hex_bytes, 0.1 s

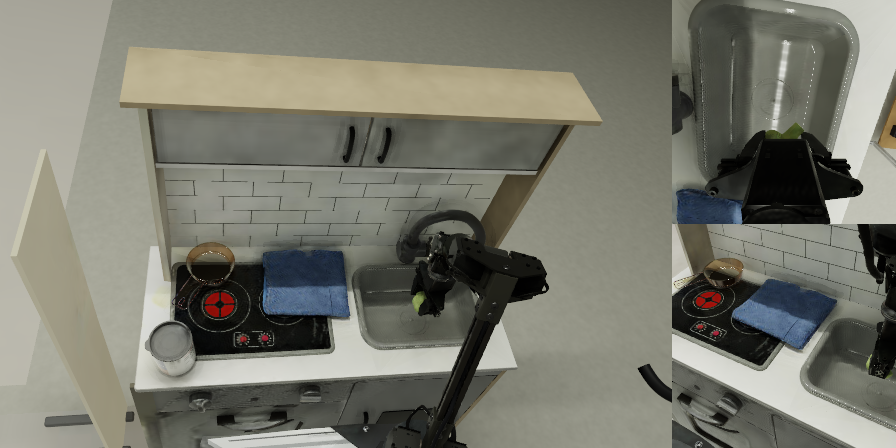R 287 836 537, -1 100 1, 26 1 -97, 36. Camera 887, 12 76 63, 99 -15 0

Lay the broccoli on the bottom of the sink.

8727D98517FF7FE823FFF
